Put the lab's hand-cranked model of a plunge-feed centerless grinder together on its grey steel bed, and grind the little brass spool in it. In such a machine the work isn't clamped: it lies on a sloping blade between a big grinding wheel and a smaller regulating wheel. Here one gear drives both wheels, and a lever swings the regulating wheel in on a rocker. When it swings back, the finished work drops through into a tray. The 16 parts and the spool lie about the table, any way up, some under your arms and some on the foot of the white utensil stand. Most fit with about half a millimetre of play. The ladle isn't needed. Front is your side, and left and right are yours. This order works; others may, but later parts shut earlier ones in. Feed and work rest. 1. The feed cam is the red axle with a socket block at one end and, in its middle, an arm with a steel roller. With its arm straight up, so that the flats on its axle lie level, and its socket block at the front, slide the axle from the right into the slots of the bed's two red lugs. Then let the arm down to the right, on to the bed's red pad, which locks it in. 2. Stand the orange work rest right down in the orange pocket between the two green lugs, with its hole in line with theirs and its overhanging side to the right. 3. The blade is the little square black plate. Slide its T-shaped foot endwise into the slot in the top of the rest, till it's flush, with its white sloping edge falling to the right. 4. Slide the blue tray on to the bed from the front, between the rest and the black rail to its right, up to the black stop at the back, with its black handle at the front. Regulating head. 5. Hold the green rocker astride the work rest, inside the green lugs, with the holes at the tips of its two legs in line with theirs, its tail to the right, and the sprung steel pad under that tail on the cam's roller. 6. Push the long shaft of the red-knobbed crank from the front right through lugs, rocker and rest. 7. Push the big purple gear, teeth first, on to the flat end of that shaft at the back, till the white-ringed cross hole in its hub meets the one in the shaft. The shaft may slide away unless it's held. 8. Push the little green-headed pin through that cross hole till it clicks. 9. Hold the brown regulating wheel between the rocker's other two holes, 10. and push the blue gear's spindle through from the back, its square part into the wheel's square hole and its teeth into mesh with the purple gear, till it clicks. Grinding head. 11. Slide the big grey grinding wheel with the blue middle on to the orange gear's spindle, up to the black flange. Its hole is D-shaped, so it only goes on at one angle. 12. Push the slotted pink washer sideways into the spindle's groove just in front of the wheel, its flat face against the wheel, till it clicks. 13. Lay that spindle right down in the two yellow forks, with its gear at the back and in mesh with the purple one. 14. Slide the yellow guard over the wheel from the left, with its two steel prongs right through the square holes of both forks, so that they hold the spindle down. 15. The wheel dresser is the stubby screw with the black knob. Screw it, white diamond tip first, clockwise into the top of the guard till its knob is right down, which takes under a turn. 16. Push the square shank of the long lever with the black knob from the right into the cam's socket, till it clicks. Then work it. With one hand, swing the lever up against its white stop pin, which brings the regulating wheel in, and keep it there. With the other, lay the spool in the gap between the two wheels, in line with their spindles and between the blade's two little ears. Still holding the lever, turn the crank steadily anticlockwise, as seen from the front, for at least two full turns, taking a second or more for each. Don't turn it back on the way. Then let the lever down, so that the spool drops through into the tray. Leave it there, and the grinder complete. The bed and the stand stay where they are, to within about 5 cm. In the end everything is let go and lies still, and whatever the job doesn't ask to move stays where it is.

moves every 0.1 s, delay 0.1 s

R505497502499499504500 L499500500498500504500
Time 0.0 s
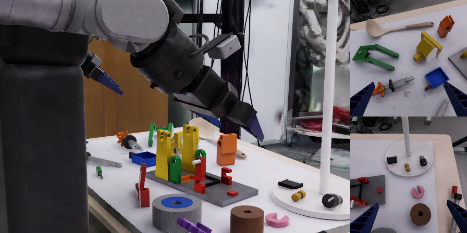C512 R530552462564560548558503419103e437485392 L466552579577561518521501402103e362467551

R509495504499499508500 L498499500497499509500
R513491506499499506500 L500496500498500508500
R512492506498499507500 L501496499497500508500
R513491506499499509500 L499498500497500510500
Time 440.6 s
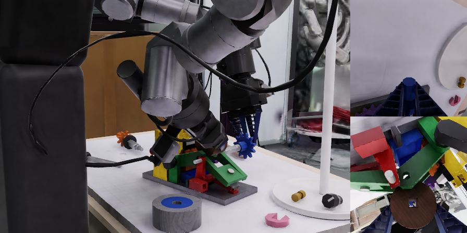C512 R520569511529563572436457563057e528489414 L546578537522594475569467436018e471488556

hold
R499502499
R499503499
R499504500
R498505501
R498506501
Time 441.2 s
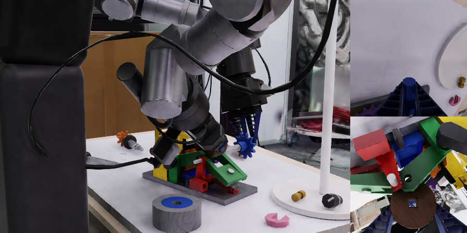C512 R520570511529564572436457564057e527489414 L546578537522594475569467436018e471488556

R498507501
R498508501
R498508501
R498508501
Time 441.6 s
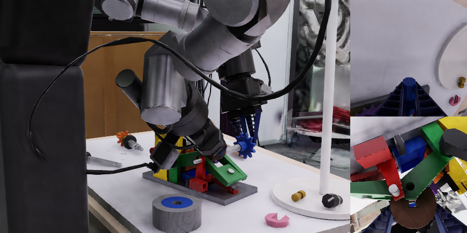C512 R520573511529564572436457564057e526491415 L546578537522594475569467436018e471488556

R498506501
R498505501e494505497
R498505501e494505497
R498505501
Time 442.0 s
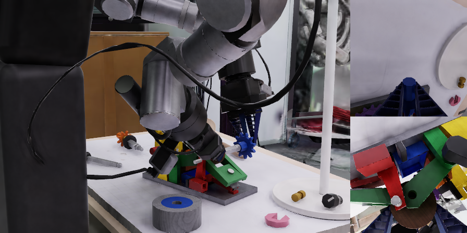C512 R519576512529564572436457564057e524493415 L546578537522594475569467436018e471488556

R498504501
R498504501
R499503501
hold
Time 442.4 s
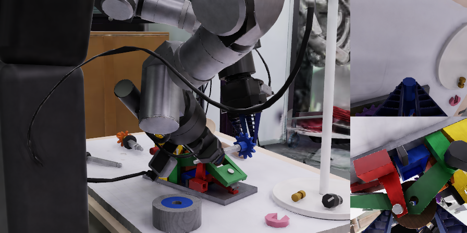C512 R519577512529564572436457564057e523494415 L546578537522594475569467436018e471488556

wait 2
L500500499
L499499499
L498498498501501499490
L497497498502502498490
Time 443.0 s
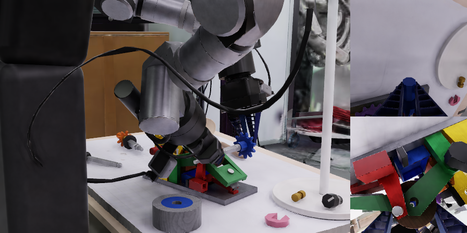C512 R519577512529564572436457564057e523494415 L546578537523594476569467435018e470489557

L497497497
L497498496
L497499497
L497500497
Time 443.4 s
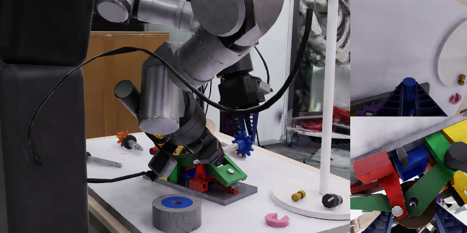C512 R519577512529564572436457564057e523494415 L545577536524594477567467434018e468490559

L498501498
L498501498
L497500497
L496500497
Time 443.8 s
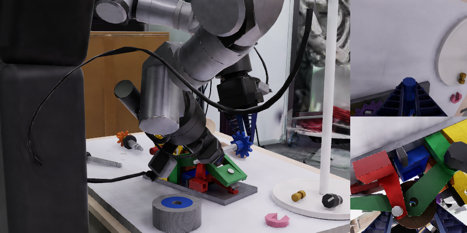C512 R519577512529564572436457564057e523494415 L544577535524594477567467434018e467490559

L497500497
L498500498
L498500497
L497501497
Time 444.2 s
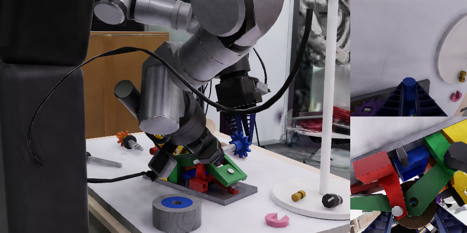C512 R519577512529564572436457564057e523494415 L543577534524594477567467434018e466491560

L497501498e498498505
L497500498e499497506
L499499498
L498499497
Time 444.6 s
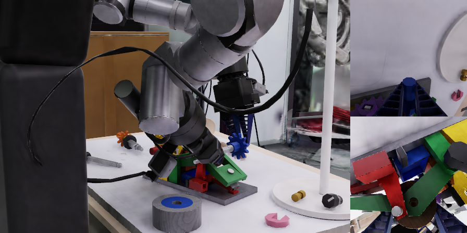C512 R519577512529564572436457564057e523494415 L541577533523594477567467434018e466491561

L498499497
L498500497
L499500497
L499500497
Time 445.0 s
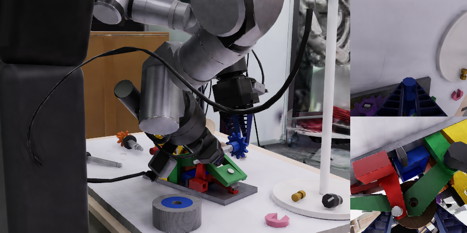C512 R519577512529564572436457564057e523494415 L541577532524594477567467434018e465491562

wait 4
L499501498
L499501498
L498501497
L498501497499500501490
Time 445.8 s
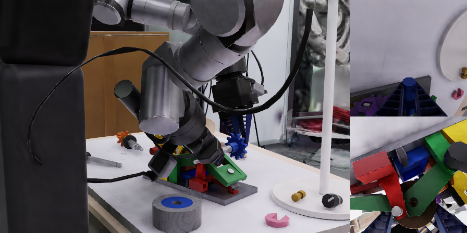C512 R519577512529564572436457564057e523494415 L540577532524594477567467434018e465491562

L498501498
L499501498
L499500498
L498500497
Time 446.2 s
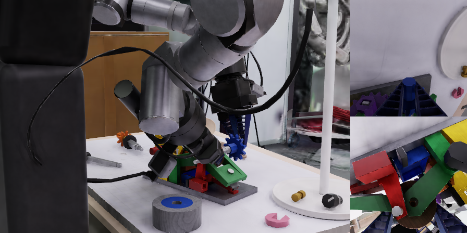C512 R519577512529564572436457564057e523494415 L539578531523594476568467434018e464491561

L497500497
L496500496
L498500498
L498500498
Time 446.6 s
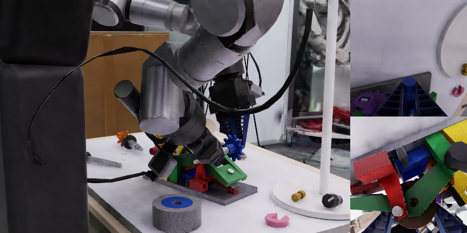C512 R519577512529564572436457564057e523494415 L538578529523594476568467434018e464492562

L498500497
L497500497
L498500498
hold
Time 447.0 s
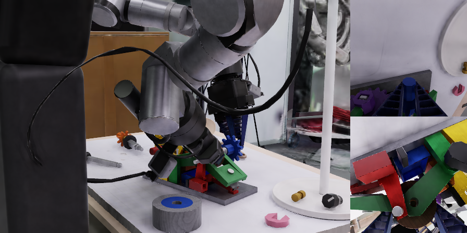C512 R519577512529564572436457564057e523494415 L537578528523594476568467434018e463492562

hold
hold
R500500500500499500514
R500500500500499500507
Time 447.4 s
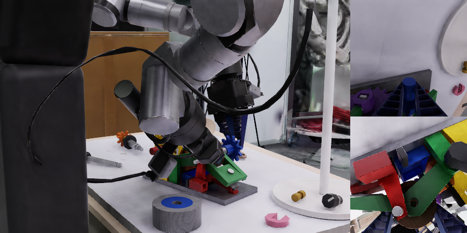C512 R519577512528564572436457563058e523494415 L537578528523594476568467434018e463492562

R500500500500500500505
R501500499
R501500499
hold
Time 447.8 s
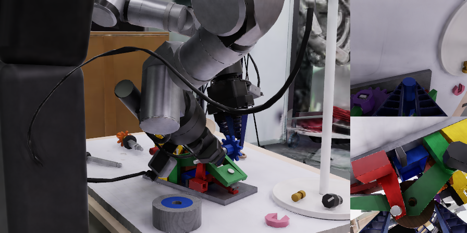C512 R519577512528564572436457563064e524493414 L537578528523594476568467434018e463492562

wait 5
R495490487
R490479475
R489482478502505508500
R491488488504509514500
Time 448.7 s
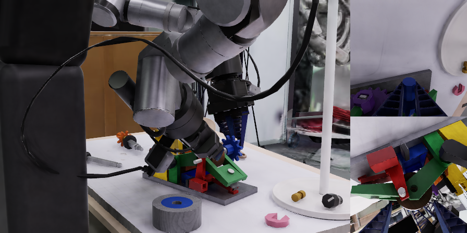C512 R516572505528564571439454565064e524491409 L537578528523594476568467434018e463492562

R497491490505511515500
R499493489505511515500e493495480
R502495488504511515500e493494481
R504496488504512515500
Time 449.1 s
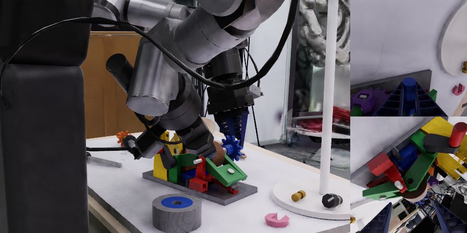C512 R516569501525566571459441569064e523488403 L537578528523594476568467434018e463492562

R507497488505512514500
R506498488505512514500
R508498488504511514500
R507498489504511515500
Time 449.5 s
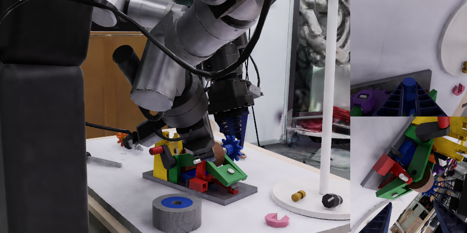C512 R519568496523567571489429570064e521484396 L537578528523594476568467434018e463492562

R509499489504512515500
R508499490503512515500
R509499490503512514500
R508498490504511514500
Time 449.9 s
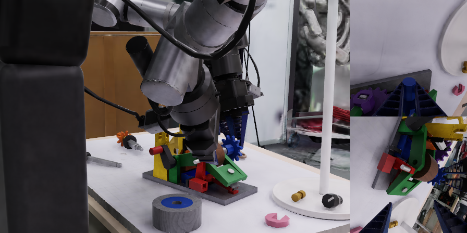C512 R522568492521568570513427567064e521481392 L537578528523594476568467434018e463492562

R508500489503512514500
R510499489503512514500
R509498491504512514500
R510499489503512514500
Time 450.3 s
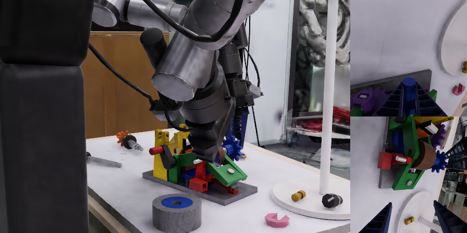C512 R526567487518569570543430557064e521476388 L537578528523594476568467434018e463492562

R510500490503512514500
R511500490502512514500
R511500490502512514500
R512499491503512514500
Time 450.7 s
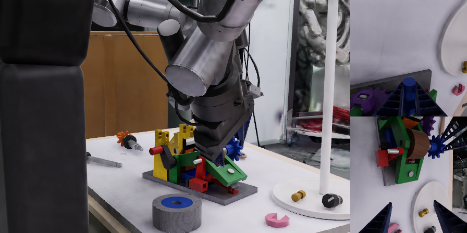C512 R528567483515570569564439547064e521473386 L537578528523594476568467434018e463492562

R513500491503512513500
R513500490502513514500
R513500491502513514500
R514499493502512513500
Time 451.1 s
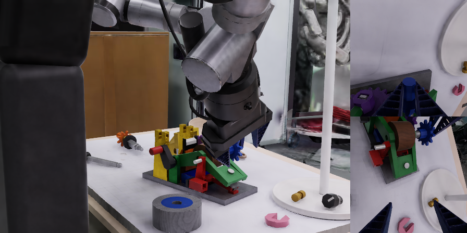C512 R533567479513571569585456529064e522469385 L537578528523594476568467434018e463492562

R513502497501512513500
R513504501501512513500
R507506508502512514500
R501506512502512514500
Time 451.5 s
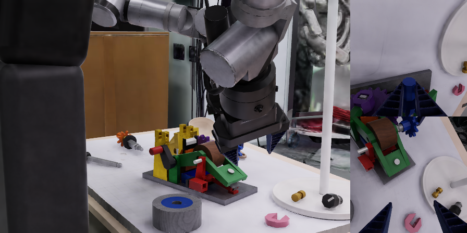C512 R538569479511573568596475512064e525467387 L537578528523594476568467434018e463492562

R498506514502512513500
R497506513501513513500
R496505513501513514500
R497504513502512513500
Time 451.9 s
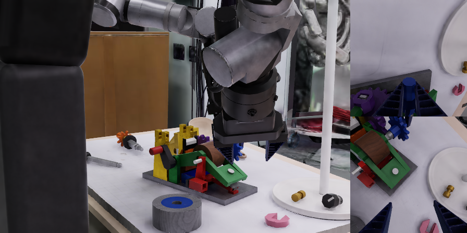C512 R536571484509573567600493495064e527470391 L537578528523594476568467434018e463492562

R499503508501507508500
R499503507501506506500
R499502507501507507500
R498502507500506507500
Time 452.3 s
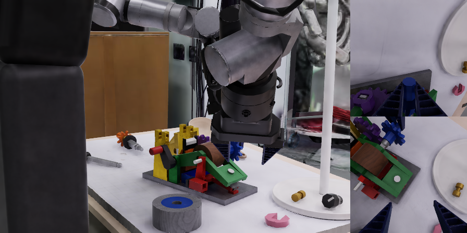C512 R535572487507574567598506483064e529471394 L537578528523594476568467434018e463492562

R500502506500505506500
R500501504501503503500e499504501
R499502503500503503500e498505500
R498502504500504505500
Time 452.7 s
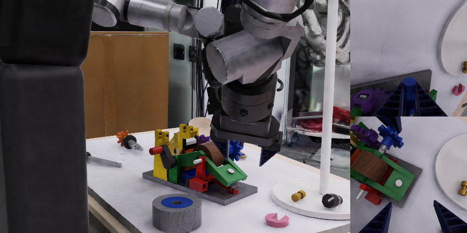C512 R534573489506574567596514476064e529473395 L537578528523594476568467434018e463492562

R499502506501505505500
R500501505501504503500
R500501503
hold
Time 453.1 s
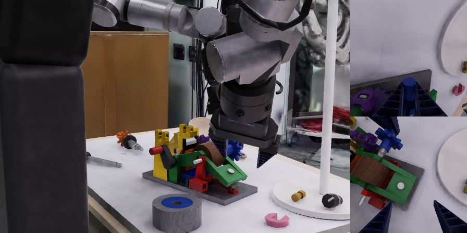C512 R534574491506574567594518472064e529474396 L537578528523594476568467434018e463492562

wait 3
L500500500499501500490
hold
L501499500498499498490
L501499500497499497490
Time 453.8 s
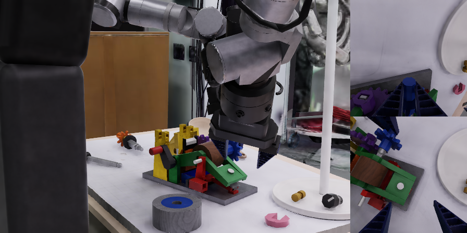C512 R534574491506574567594518472064e529474396 L537578528523594475567466434018e462492562

L500500500496500497490
L501499499495500496490
L500499499495500495490
L500499499494500495490
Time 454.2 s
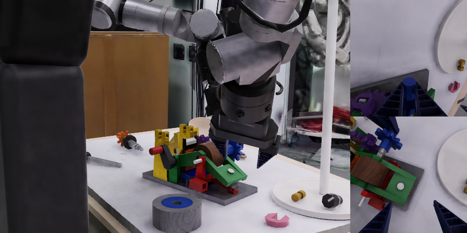C512 R534574491506574567594518472064e529474396 L537578528528591470565459436018e459494564

L500499499494499495490
L501499500494499495490
L500499498495500495490
L500500499495499496490
